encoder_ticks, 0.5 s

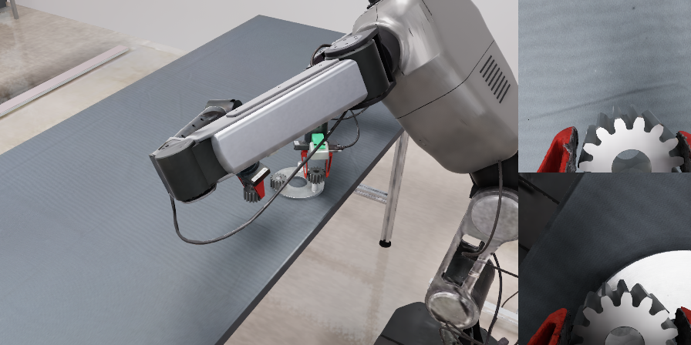R joints 2 170 -50 -33 -90 -8, 158 44 59, -19 28 -94, 84 54 -1, 42. L joints -16 112 -34 18 67 27, 220 240 107, -9 -32 -94, -97 26 0, 42. Camera -337 1118 874, 43 -70 -57, -85 -53 0
2072,3985,1476,1668,1028,1962,42,1870,3326,1664,2256,2816,2357,42

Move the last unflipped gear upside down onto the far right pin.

2181,3800,1613,1761,1096,1928,27,1999,3554,1739,2466,2955,2088,28
